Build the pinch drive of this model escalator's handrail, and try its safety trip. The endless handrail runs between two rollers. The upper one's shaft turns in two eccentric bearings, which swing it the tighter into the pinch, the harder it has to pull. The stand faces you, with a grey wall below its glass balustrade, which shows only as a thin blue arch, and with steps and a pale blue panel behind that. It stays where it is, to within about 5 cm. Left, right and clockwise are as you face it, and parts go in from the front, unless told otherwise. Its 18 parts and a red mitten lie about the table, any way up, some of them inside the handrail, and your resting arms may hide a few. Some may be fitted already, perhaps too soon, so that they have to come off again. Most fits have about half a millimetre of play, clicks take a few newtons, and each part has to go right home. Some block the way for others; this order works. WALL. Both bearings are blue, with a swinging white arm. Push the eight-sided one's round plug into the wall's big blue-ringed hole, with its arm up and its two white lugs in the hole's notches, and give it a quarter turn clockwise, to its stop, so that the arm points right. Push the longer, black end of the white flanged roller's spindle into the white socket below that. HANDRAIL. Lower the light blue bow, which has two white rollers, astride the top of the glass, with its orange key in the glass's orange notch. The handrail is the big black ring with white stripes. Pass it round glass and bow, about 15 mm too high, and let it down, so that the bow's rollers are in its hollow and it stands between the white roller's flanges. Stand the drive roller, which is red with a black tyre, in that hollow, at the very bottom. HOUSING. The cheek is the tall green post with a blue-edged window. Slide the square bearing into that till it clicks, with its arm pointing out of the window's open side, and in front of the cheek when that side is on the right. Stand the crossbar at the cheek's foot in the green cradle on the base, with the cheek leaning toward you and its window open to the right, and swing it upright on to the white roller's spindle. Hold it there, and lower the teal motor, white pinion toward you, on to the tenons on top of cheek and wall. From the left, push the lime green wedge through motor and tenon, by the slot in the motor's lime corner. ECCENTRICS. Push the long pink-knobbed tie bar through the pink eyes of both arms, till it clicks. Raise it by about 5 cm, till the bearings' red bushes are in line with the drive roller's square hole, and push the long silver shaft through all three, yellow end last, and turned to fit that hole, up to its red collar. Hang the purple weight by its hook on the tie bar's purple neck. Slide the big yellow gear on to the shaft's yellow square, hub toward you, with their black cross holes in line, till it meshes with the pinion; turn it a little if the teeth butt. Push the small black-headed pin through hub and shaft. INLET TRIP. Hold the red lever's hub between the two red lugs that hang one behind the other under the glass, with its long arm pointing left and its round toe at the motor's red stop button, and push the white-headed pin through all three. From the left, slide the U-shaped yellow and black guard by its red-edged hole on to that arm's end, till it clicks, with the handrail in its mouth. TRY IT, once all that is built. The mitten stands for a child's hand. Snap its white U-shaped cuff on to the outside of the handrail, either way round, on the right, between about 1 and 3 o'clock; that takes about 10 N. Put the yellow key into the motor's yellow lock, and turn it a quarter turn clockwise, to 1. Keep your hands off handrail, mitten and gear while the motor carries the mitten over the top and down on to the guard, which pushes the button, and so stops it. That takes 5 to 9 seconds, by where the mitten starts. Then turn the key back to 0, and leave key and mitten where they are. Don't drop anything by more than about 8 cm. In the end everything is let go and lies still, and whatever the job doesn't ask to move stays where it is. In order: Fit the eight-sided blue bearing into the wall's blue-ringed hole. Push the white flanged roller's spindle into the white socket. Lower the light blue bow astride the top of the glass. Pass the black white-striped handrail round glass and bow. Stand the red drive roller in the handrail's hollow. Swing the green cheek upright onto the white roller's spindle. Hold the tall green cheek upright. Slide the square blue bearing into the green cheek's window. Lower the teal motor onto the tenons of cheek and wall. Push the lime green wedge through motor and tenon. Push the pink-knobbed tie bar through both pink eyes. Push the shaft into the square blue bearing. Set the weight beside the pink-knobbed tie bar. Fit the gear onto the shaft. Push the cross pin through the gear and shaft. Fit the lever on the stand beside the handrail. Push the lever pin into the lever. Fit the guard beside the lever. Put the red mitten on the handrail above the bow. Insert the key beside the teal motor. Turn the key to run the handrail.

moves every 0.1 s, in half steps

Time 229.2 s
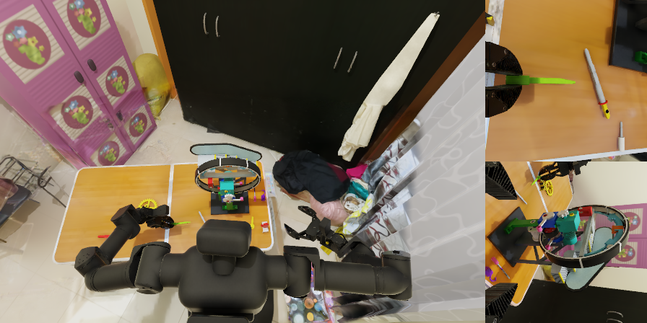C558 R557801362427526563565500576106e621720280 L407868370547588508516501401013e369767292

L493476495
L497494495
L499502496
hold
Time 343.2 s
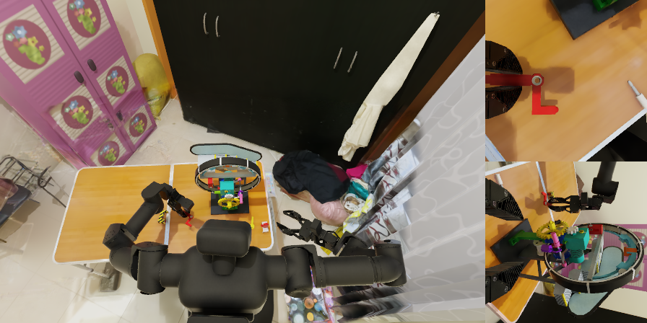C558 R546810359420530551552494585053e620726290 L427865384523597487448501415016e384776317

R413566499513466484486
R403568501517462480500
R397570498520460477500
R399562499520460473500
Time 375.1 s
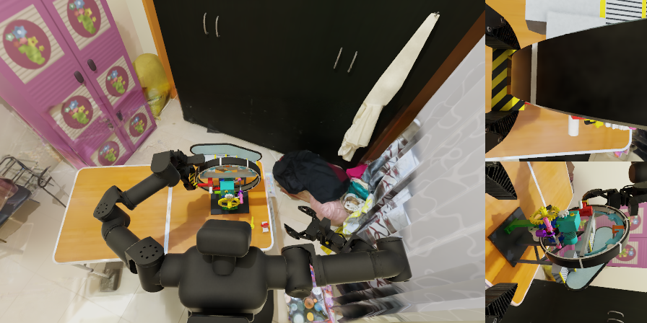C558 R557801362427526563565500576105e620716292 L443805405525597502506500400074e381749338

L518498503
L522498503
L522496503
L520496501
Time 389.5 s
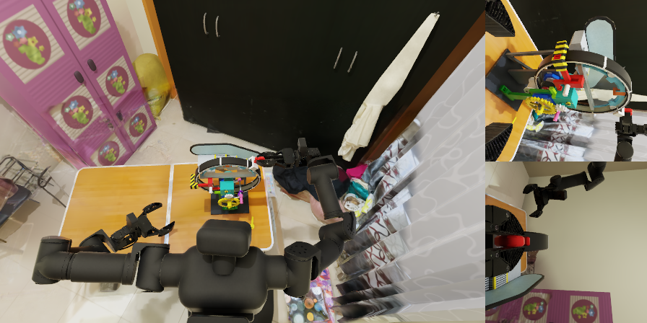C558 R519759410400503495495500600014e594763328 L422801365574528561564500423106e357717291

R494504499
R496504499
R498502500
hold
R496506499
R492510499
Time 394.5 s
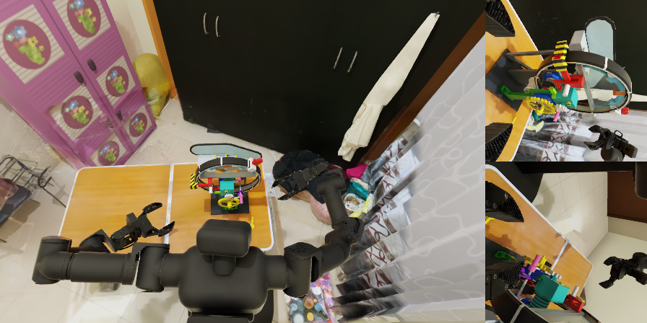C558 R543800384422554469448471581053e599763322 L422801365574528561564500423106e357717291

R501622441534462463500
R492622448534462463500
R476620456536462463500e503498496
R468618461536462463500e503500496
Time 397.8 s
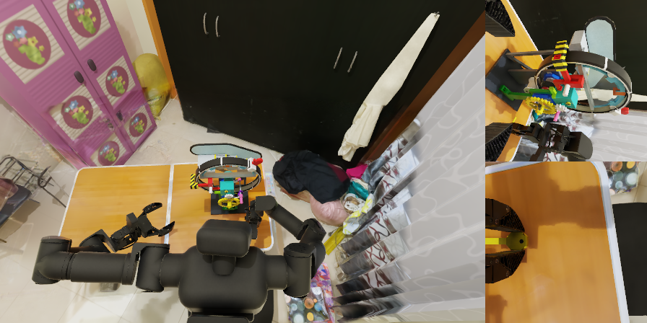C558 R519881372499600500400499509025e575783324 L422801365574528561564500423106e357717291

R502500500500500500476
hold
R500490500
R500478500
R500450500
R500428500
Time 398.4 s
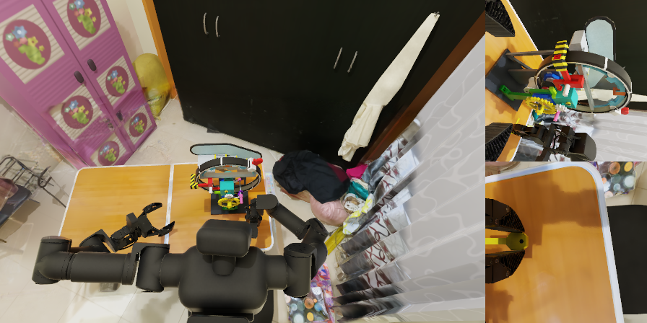C558 R519874372500600499400500509025e577782324 L422801365574528561564500423106e357717291

R499432504
R497444504
R500470502
R499490504
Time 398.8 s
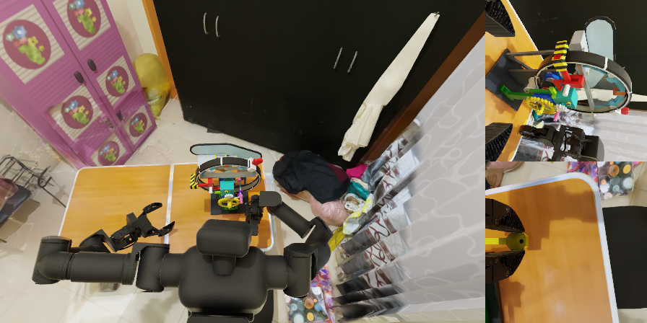C558 R519865372499600500400499509025e580780323 L422801365574528561564500423106e357717291

hold
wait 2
R497494495499500504490
R493488491501500508490
R482470475503500523490
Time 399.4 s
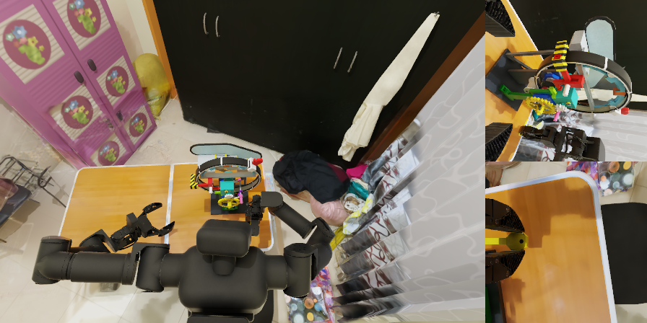C558 R518863371494600500401494509025e583779321 L422801365574528561564500423106e357717291

R470454461501498535490
R466440456501498545490
R460430457504498553490
R461424462503498557490
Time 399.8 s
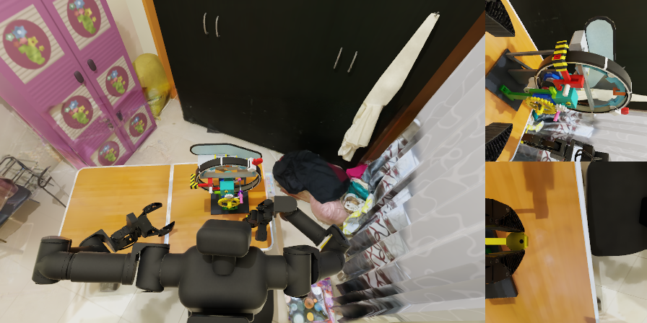C558 R510851364464593502407464507025e594776312 L422801365574528561564500423106e357717291

R457420465503498559490
R459420478503498559490
R460422486501496559490
R461422502501498557490
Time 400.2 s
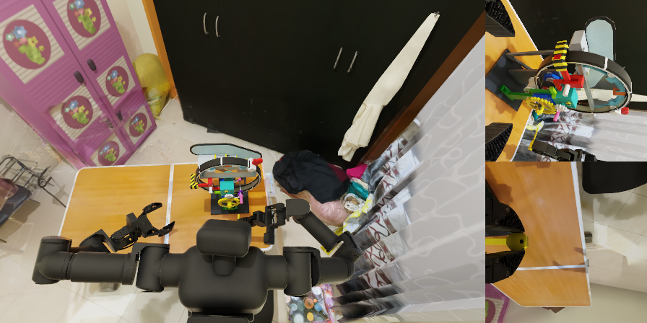C558 R498831359422562501438422504025e601772304 L422801365574528561564500423106e357717291

R462424512503500557490e486522486
R460424522503500559490e470536497
R459424530501500559490
R464432539502500551490
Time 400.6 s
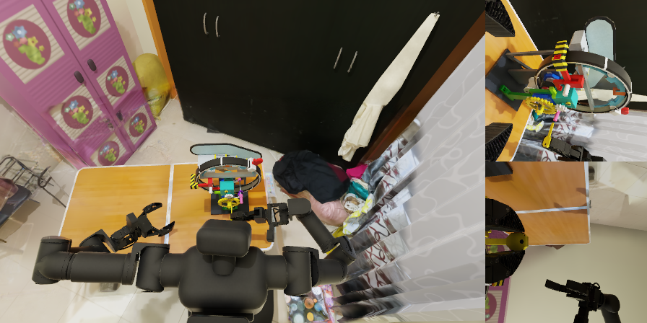C558 R490814363403523501477403501025e596778305 L422801365574528561564500423106e357717291

R465438541501498547490
R473452544501498535490
R481468546501500522490
R488482537502500512490
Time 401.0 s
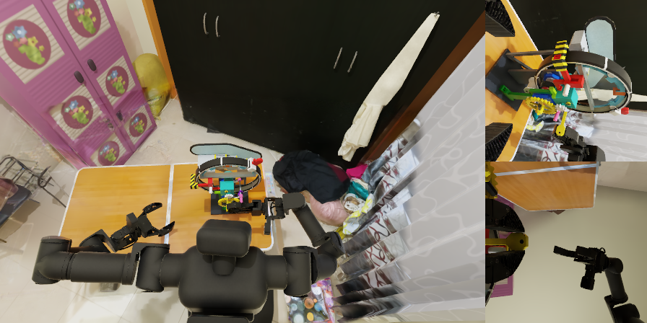C558 R485805371400501501499400500025e588782311 L422801365574528561564500423106e357717291

R493496529
R497500518
R497500510
R496500501
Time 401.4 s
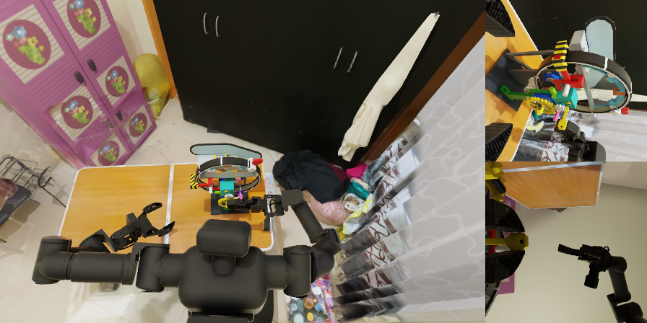C558 R485805375400500501500400500025e586781315 L422801365574528561564500423106e357717291

hold
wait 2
R498500502
R499500504498496500490
R501502508
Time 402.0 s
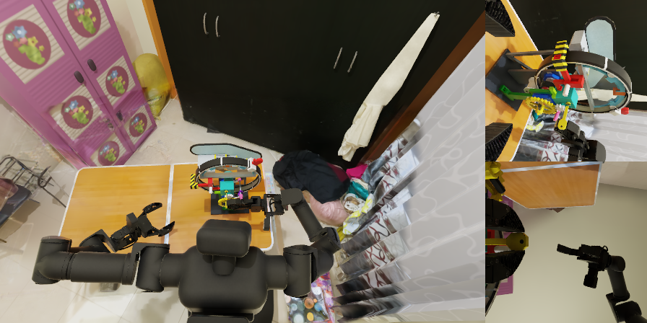C558 R484805375400500499500400500025e585781317 L422801365574528561564500423106e357717291

R500502510498496500490
R499502504
hold
hold
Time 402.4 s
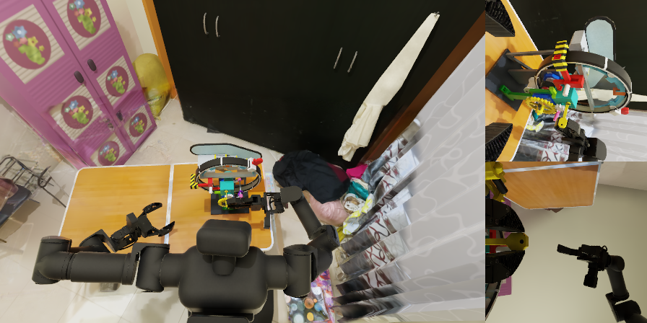C558 R484805376400500498500400501025e584781319 L422801365574528561564500423106e357717291

hold
R499500504
R499500506
R498500510
R498500512
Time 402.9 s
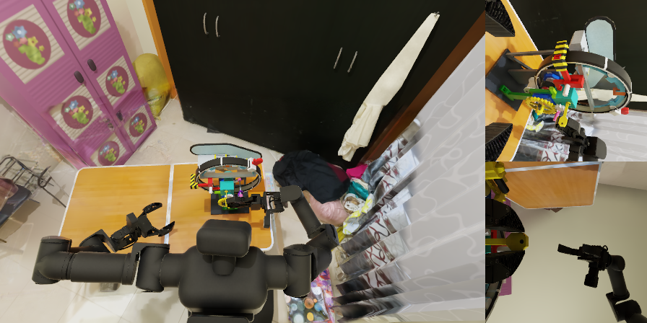C558 R484805378400500498500400501025e583780320 L422801365574528561564500423106e357717291

R500500510
R500502510
R500502510e504488513
R499502506e507490509
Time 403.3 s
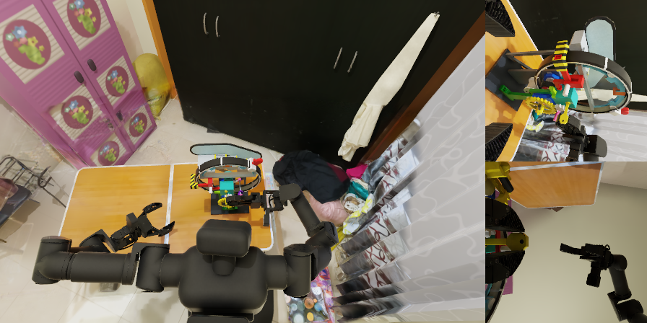C558 R484805379400499498500400501025e583779322 L422801365574528561564500423106e357717291

hold
hold
hold
R501502506
R500502510
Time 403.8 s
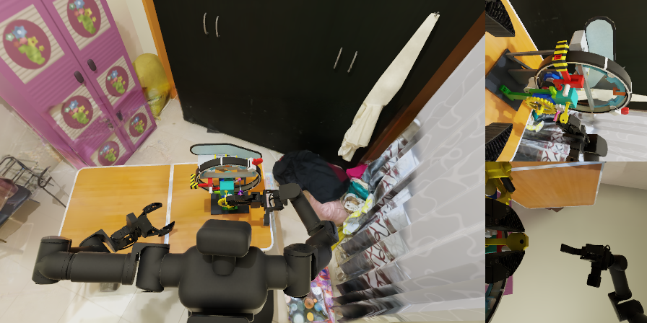C558 R484805380400500498500400501026e583779323 L422801365574528561564500423106e357717291

R500502512
R500502512
R500502512
R498502512
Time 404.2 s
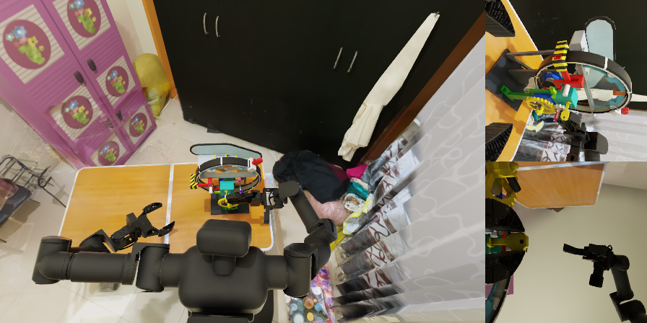C558 R484805382400500497500400501026e582778325 L422801365574528561564500423106e357717291

R499502508
R499502506e505492505
R501502506e508492503
R501502506
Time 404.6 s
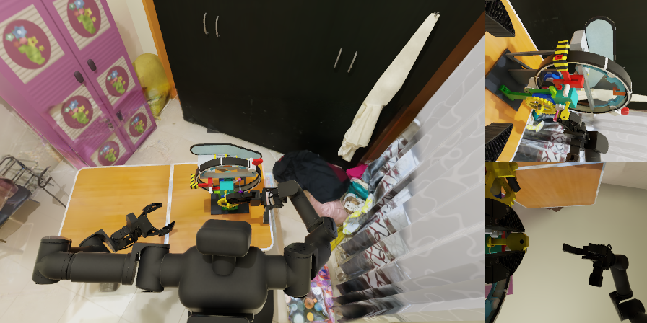C558 R484805382400499497501400502026e582777326 L422801365574528561564500423106e357717291

R501502506
R501502506
R501502506
R501502506
R501502506
R501502506
R501502506
R501502506
R501502506
R501502506
R500502502502500498516
R498500500500500500516
R498498500500500502514
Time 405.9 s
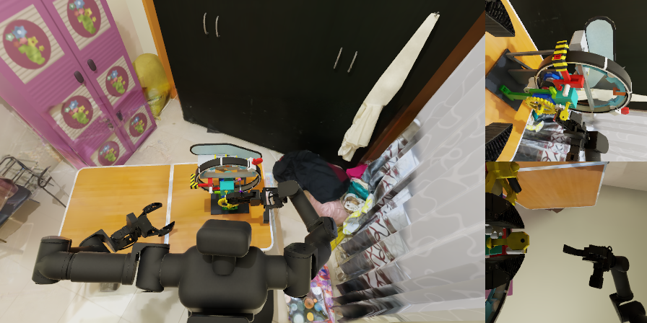C558 R484805383400500497500400501037e582777326 L422801365574528561564500423106e357717291

R498496498500500502506
hold
hold
hold
hold
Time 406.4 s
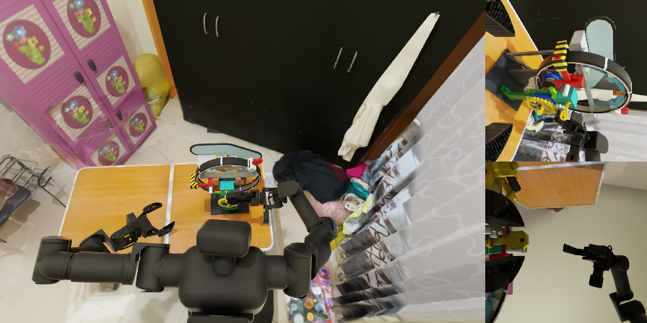C558 R483805382400500497500400501041e582777326 L422801365574528561564500423106e357717291

hold
hold
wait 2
R508500499
R516500500
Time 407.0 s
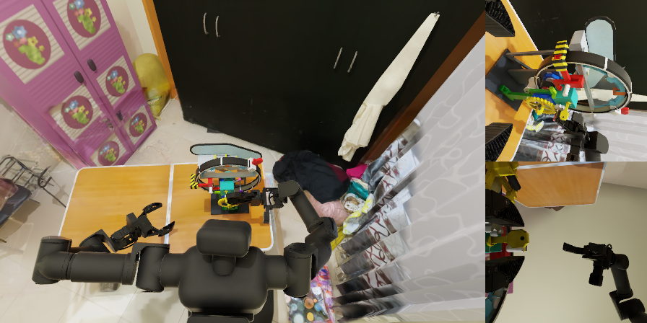C558 R484804382400499497501400501041e583777326 L422801365574528561564500423106e357717291

R534502501
R552502504
R552500506499496494481
R542494504500494490481
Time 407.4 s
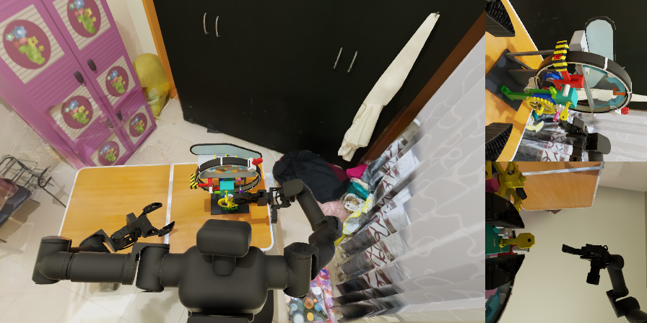C558 R493805382400501495499400502031e586773327 L422801365574528561564500423106e357717291

R518480503499486482486
R498474500498480471495e502444555
R490460502501482468500e504436553
R496470497500484462500
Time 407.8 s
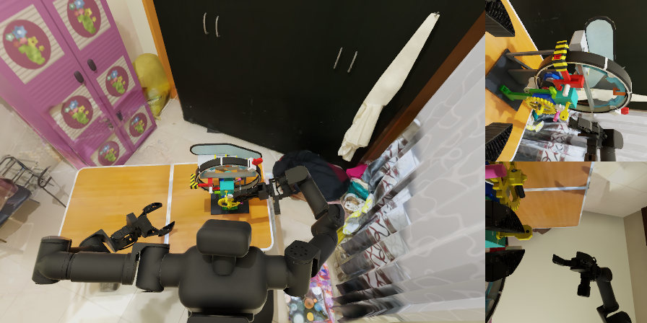C558 R493799381404521483478403503022e587763335 L422801365574528561564500423106e357717291

R499468494500490460500
R501466494501494456500
R502470486504496448500
R498468486507500442500
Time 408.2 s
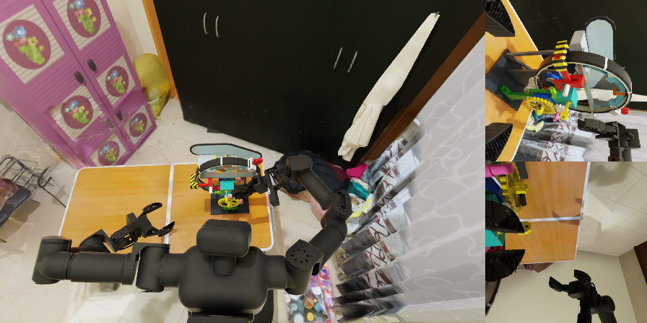C558 R493792381417553481446416502022e593749339 L422801365574528561564500423106e357717291

R493470481513504439500
R489476482520508438500
R479482481525508443500
R472490484531508446500
